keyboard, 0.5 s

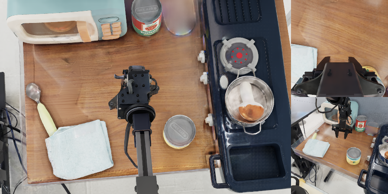R -26 915 180, -8 100 -3, 93 9 35, 35. Camera 992, 0 98 20, 100 0 0

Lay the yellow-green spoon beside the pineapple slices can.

> a55 f9 s4 q2 j1
